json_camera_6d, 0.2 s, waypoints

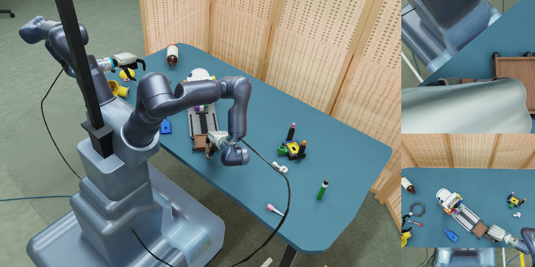R 31 79 1291, -51 65 57, -7 -69 72, 17, tips -9 94 115, -27 110 146, -30 77 98, -43 78 81, -58 81 72. L -296 -286 1552, 56 63 53, 57 -76 31, 63, tips -1 81 131, 14 131 150, 17 78 90, 32 83 76, 51 85 69. Camera 994, 1 -72 -69
{"right": {"position": [0.031, 0.079, 1.291], "rotation": [-0.857, -0.326, -0.400, -0.075, -0.688, 0.722], "gripper": 0.017, "thumb": [-0.009, 0.094, 0.115], "index": [-0.027, 0.110, 0.146], "middle": [-0.030, 0.077, 0.098], "ring": [-0.043, 0.078, 0.081], "little": [-0.058, 0.081, 0.072]}, "left": {"position": [-0.296, -0.286, 1.552], "rotation": [-0.604, -0.127, 0.787, 0.566, -0.763, 0.312], "gripper": 0.063, "thumb": [-0.001, 0.081, 0.131], "index": [0.014, 0.131, 0.150], "middle": [0.017, 0.078, 0.090], "ring": [0.032, 0.083, 0.076], "little": [0.051, 0.085, 0.069]}}

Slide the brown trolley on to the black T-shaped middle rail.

{"right": {"position": [0.031, 0.075, 1.295], "rotation": [-0.862, -0.317, -0.396, -0.075, -0.692, 0.718], "gripper": 0.000, "thumb": [-0.009, 0.094, 0.115], "index": [-0.027, 0.110, 0.146], "middle": [-0.030, 0.077, 0.098], "ring": [-0.043, 0.078, 0.081], "little": [-0.058, 0.081, 0.072]}, "left": {"position": [-0.296, -0.286, 1.552], "rotation": [-0.603, -0.128, 0.788, 0.567, -0.763, 0.310], "gripper": 0.060, "thumb": [-0.001, 0.081, 0.131], "index": [0.014, 0.131, 0.150], "middle": [0.017, 0.078, 0.090], "ring": [0.032, 0.083, 0.076], "little": [0.051, 0.085, 0.069]}}
